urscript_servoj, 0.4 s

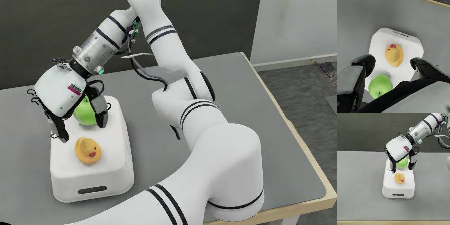R joints 73 -67 -103 51 88 -112 -75, 330 203 211, 1 -8 -100, -26 96 -8, 63, tips 25 25 157, 22 113 166, 3 66 88, -17 69 82, -37 70 77. Camera -287 144 861, 69 -15 -71, -21 -98 0
servoj([1.2692, -1.1742, -1.7997, 0.8875, 1.5289, -1.9578, -1.3057])
rq_move(86)
set_thumb([0.025, 0.025, 0.157])
set_index([0.022, 0.113, 0.166])
set_middle([0.003, 0.066, 0.088])
set_ring([-0.017, 0.069, 0.082])
set_little([-0.037, 0.070, 0.077])

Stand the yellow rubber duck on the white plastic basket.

servoj([1.2582, -1.1454, -1.8228, 1.0145, 1.6084, -1.9543, -1.2041])
rq_move(70)
